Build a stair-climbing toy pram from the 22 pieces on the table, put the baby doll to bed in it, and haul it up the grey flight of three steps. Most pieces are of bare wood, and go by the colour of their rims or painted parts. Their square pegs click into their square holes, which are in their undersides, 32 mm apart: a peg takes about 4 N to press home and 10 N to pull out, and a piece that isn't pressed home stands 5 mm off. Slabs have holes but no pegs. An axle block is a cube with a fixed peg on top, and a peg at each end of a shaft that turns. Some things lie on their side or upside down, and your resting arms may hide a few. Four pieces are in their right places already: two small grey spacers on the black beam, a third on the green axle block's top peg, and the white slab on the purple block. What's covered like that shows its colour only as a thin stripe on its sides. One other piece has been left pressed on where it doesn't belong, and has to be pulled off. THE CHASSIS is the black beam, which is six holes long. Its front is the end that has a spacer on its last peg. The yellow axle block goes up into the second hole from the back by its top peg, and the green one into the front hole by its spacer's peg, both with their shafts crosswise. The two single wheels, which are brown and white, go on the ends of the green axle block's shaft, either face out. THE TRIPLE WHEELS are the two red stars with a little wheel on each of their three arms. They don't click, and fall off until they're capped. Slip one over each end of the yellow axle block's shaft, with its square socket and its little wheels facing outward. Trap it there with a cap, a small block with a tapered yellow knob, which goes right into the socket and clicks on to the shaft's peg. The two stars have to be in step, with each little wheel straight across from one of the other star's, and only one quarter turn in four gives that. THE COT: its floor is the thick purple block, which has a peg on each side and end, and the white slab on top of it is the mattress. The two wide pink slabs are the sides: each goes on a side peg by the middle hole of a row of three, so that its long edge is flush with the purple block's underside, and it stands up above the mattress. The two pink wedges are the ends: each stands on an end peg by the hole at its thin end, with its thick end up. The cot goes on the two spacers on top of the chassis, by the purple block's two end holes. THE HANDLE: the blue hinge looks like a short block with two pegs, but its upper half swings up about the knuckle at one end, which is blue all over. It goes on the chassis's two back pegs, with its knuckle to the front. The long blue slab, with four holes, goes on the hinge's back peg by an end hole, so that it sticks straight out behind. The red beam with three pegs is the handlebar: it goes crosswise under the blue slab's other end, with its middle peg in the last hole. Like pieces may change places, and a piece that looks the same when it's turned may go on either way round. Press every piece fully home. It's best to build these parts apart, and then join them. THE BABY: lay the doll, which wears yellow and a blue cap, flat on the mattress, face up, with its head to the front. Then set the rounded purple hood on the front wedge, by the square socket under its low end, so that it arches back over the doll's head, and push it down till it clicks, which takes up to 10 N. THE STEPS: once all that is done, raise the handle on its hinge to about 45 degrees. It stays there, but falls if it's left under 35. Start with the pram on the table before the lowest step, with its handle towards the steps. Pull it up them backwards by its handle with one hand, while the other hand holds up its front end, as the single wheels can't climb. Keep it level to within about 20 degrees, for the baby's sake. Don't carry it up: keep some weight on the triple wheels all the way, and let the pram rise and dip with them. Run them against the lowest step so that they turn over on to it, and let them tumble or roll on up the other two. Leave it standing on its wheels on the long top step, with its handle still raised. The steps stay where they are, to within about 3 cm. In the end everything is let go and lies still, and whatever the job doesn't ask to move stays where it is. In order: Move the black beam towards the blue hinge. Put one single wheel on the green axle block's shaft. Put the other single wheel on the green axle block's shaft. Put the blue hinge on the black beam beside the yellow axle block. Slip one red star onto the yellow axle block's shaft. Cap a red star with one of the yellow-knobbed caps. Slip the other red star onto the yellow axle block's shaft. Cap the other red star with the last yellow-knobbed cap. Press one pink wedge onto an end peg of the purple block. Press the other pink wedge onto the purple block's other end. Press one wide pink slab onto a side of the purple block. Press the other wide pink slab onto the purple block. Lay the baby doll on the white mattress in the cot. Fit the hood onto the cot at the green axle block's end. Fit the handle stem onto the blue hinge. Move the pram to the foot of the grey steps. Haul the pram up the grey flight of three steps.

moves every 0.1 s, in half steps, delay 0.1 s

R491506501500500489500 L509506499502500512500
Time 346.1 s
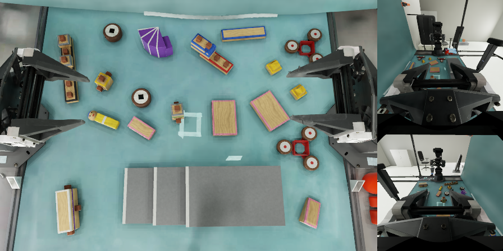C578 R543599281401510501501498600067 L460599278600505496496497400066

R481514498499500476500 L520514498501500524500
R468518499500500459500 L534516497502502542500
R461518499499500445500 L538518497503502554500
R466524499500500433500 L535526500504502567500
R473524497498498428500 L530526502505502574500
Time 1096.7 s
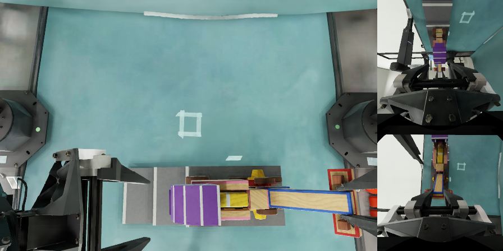C578 R557596240449586496493500600030 L488587241564576506497495600066

L499478502498500495500
L499478502496500494500
L500478500499502493500
L499478502499502493500
R502500501501500498514 L501478503499500493500
R499500502501500498508 L499476502497500492500
R500500500500500500505 L499478502498500495500
R497494503 L500478500496502494500
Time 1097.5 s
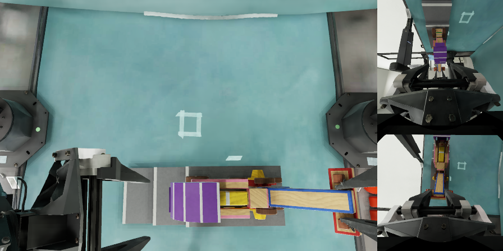C578 R558597239451587497492500600038 L488587241564577507496494600066

R498494504 L499478502496502494500
R498494504 L500478500497502492500
R497490503 L501478503499500493500
R496488505 L499478502499500493500
R499478502 L499480502498500495500
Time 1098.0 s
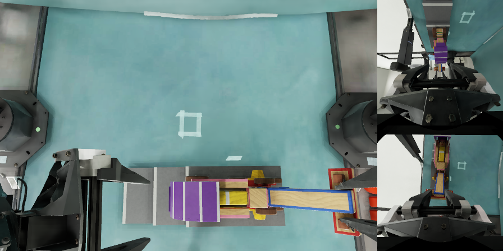C578 R558597239451587497492499600038 L488587241564576506497495600066

R500470500499500502500 L499480502498500495500
R504454502498500506500 L499478502498500495500
R508444506496502509500 L499478502498500495500
R515438506496502514528 L500478500497502492500
R518432508496502516528 L500478500497502492500
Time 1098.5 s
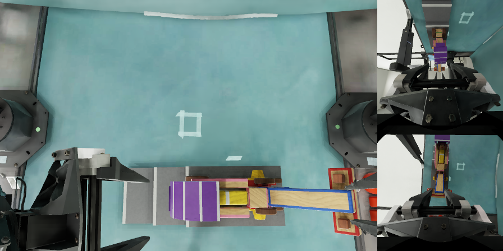C578 R559590239449586497492499600049 L488587241564577507496494600066

R521430507496502516517 L501478503497500492500
R523432508496504516500 L498480504498500495500
R522438509496502516500 L498480504498500495500
R520444509496502516500 L498480504498500495500
R511454509497504512500 L499480502498502495500
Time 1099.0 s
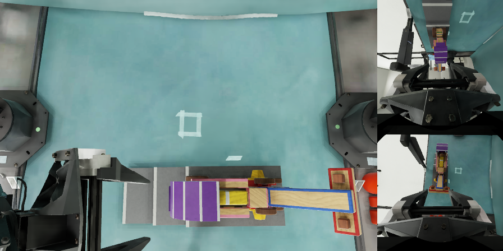C578 R564579239442581496492499600065 L488587241564576506496495600066

R508462506495504511500 L499478502499500493500
R503476508497504507500 L499480502499500493500
R499484506498504506500 L499480502498500495500
R497488507497504503500 L499482502498502495500
R498488506 L499480502498502495500
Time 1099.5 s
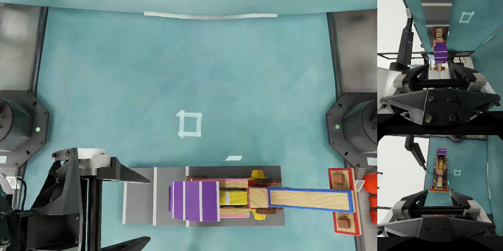C578 R565575240439579496492499600065 L488587241564576507496494600066

R498488504496502505500 L499478502497500492500
R498490506496504505500 L500478500499500493500
R498490506 L499480502498502495500
R498490506 L499480502498502495500
R498490506 L499480502498500495500
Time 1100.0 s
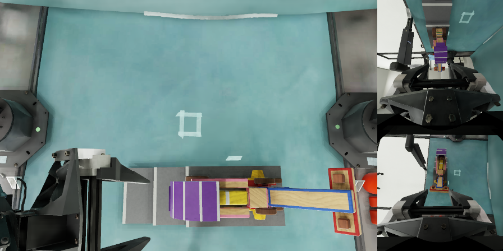C578 R565575240439579495492500600065 L488587241564576506496495600066

R498492504 L499480502499500493500
R498490506 L501480503499500493500
R498492506 L500478500497502492500
R498490506 L499480502496500494500
R498492506 L499480502498500495500
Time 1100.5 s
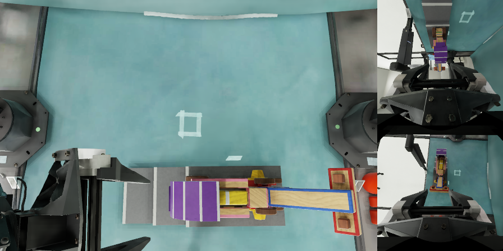C578 R565575240438579495493500600065 L489587241564576506497495600066

R498490504 L499482502
R498492506 L498480504498500495500
R498492506 L499478502496502494500
R498492504 L499478502496500494500
R498492506 L501480503499500493500
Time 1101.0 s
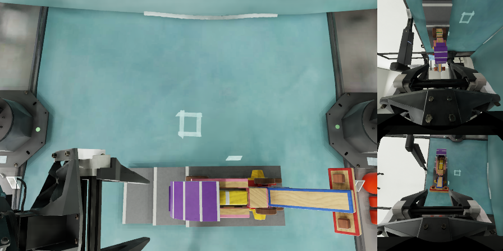C578 R565575240438579495492500600065 L488587241564577506497495600066

R498492504 L499480502499500493500
R498490506 L501478503499502493500
R498492506 L499480502498502495500
R498492504 L499480502496500494500
R497492503 L499478502496500494500
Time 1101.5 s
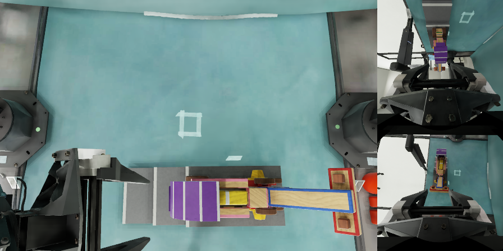C578 R565575240438579495492500600065 L488587241564576506497495600066

R498492504 L499480502498502495500
R498492504 L501480503499500493500
R498492506 L499478502497500492500
R498492506 L499478502499502493500
R498492506 L499480502498500495500
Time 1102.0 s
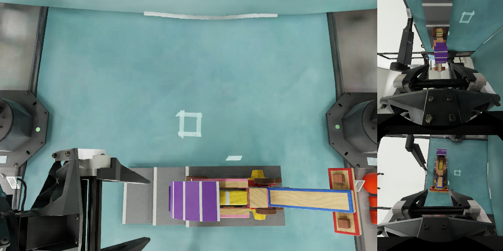C578 R565575240438579495492500600065 L488587241564576506497495600066

R498492506 L500478504498500495500
R498492506 L500478504499500493500
R498492506 L499478502497500492500
R498494506 L501480503499502493500
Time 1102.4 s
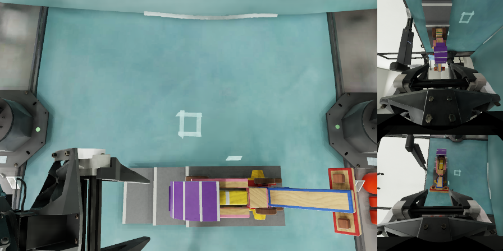C578 R565575240438579495492500600065 L488587241564576507496494600066

done
